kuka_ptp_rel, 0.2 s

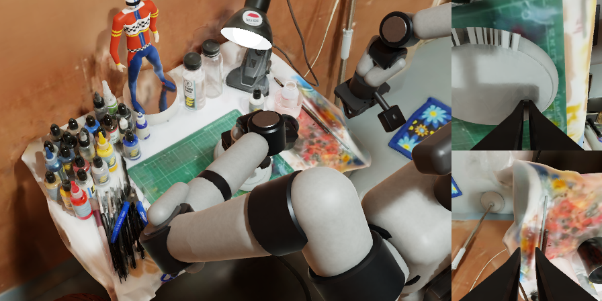R joints -65 68 -84 -103 -65 -38 -33, 350 -268 79, 14 -1 -99, 3 100 0, 15. L joints -42 23 -73 -105 -34 59 -73, 392 -7 35, 2 0 -100, -98 22 -2, 5. Camera -152 451 1105, 46 -35 -81, -60 -80 0

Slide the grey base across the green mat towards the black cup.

R: GRIP(14.9)
L: PTP_REL {A1 0.50, A2 -3.90, A3 0.84, A4 3.02, A5 -0.02, A6 3.88, A7 -0.31}
L: GRIP(0.0)
